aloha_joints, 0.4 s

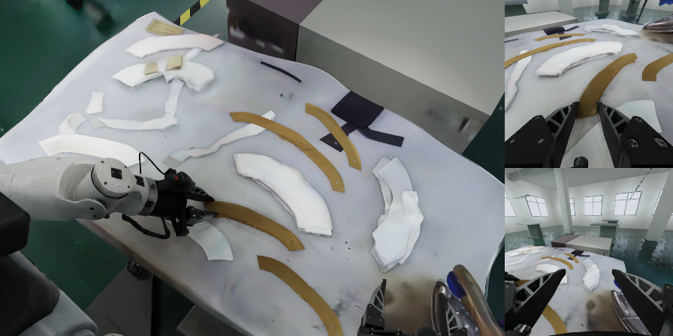R joints -97 -74 150 -117 1 39 81, 359 -409 234, 90 36 -25, 37 -93 -2, 82. L joints 76 -48 -38 -120 -50 43 24, 382 5 18, 57 -48 -67, -65 -76 0, 30. Camera 43 -345 945, 43 31 -85, 58 -82 0
[1.325, -0.846, -0.670, -2.091, -0.876, 0.742, 0.413, 0.36, -1.687, -1.294, 2.617, -2.050, 0.015, 0.683, 1.415, 1.00]

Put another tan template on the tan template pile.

[1.327, -0.834, -0.694, -2.132, -0.908, 0.777, 0.436, 0.55, -1.687, -1.294, 2.617, -2.050, 0.015, 0.683, 1.415, 1.00]
